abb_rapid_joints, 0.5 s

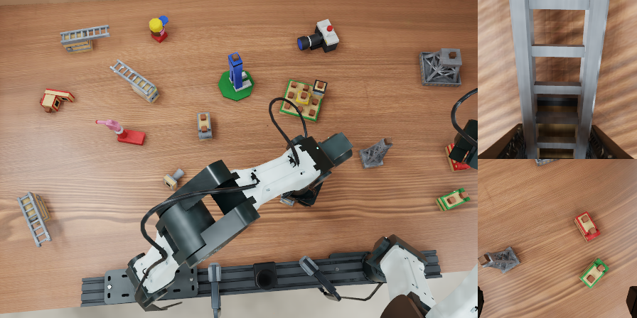R joints -39 58 80 -79 -7 -11, 177 -379 283, 49 -24 -84, -46 -89 -2, 95. L joints -61 118 80 -52 1 -31, 184 -79 16, -1 1 -100, -49 -87 0, 31. Camera -4 50 883, 31 -1 -95, -7 -100 -1
T_ROB_R: MoveAbsJ [-39.4,58.1,79.9,-78.9,-6.6,-10.9], vmax, fine, tool0;
T_ROB_R: g_MoveTo 94.6;
T_ROB_L: MoveAbsJ [-61.2,118.2,80.4,-51.7,1.4,-30.6], vmax, fine, tool0;
T_ROB_L: g_MoveTo 30.9;

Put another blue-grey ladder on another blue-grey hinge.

T_ROB_R: MoveAbsJ [-39.1,57.2,78.0,-78.8,-5.4,-10.1], vmax, fine, tool0;
T_ROB_L: MoveAbsJ [-54.8,112.3,83.4,-59.6,1.5,-29.2], vmax, fine, tool0;
T_ROB_L: g_MoveTo 15.3;
